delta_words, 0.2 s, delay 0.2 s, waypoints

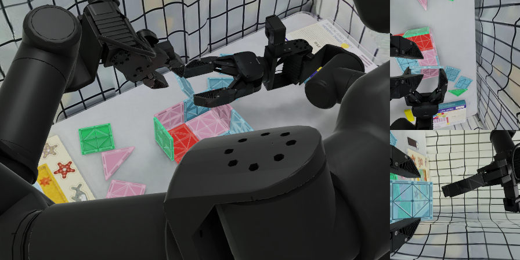R -15 718 716, -95 0 -32, -32 0 95, 74. L -48 658 682, 33 81 48, 82 -50 28, 30. Camera 872, 0 77 64, 100 0 0

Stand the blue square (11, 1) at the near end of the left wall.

R right 0 tipright 1 close 10 L right 14 down 36 away 22 tipaway 0 close 5
